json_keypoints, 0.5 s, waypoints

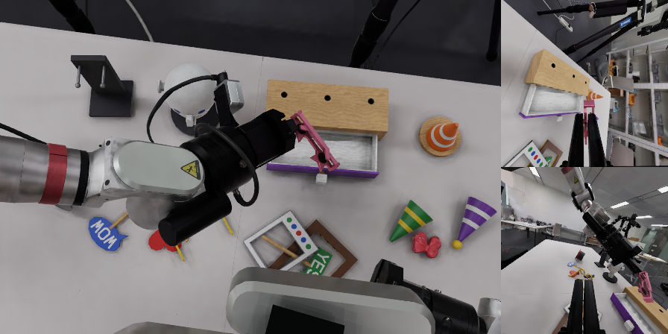R 156 -112 189, 22 97 10, 95 -24 21, 0. L 383 -13 179, 59 -61 -53, 20 -53 82, 4. Camera 129 11 934, 24 3 -97, 13 -99 0
{"right": {"points": [129.4, -228.5, 177.2, 146.3, -109.6, 187.0, 165.3, -114.4, 191.1]}, "left": {"points": [312.3, 60.2, 243.1, 385.0, -19.2, 188.8, 380.3, -6.4, 169.2]}}

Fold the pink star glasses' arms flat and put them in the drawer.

{"right": {"points": [129.4, -252.5, 180.2, 146.5, -133.6, 189.3, 165.5, -138.3, 193.4]}, "left": {"points": [281.4, 8.1, 197.3, 374.1, -19.6, 125.5, 360.9, -17.9, 110.6]}}
